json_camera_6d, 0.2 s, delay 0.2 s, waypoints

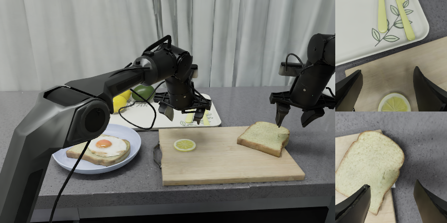R 310 23 728, -3 70 72, 99 9 -4, 55. L 48 15 783, 15 56 81, 95 14 -28, 69. Camera 426, 0 -90 -43
{"right": {"position": [0.310, 0.023, 0.728], "rotation": [0.096, -0.710, 0.698, 0.995, 0.093, -0.043], "gripper": 0.055}, "left": {"position": [0.048, 0.015, 0.783], "rotation": [0.272, -0.815, 0.512, 0.950, 0.143, -0.277], "gripper": 0.069}}

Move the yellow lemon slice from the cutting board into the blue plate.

{"right": {"position": [0.310, 0.023, 0.728], "rotation": [0.096, -0.710, 0.697, 0.995, 0.093, -0.042], "gripper": 0.054}, "left": {"position": [0.043, 0.015, 0.772], "rotation": [0.310, -0.803, 0.509, 0.936, 0.163, -0.313], "gripper": 0.070}}
